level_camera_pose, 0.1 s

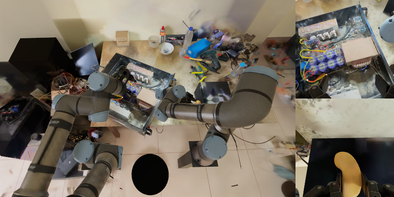R 332 969 470, 87 50 2, -3 0 100, 40. L -116 758 448, 26 89 38, 74 7 -67, 87. Camera 1075, -1 88 47, 100 1 0
R583742367587550502497500600040 L471689362526589538574507433087

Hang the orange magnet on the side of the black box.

R584742368587550502497500600010 L471689362526589538574507433088
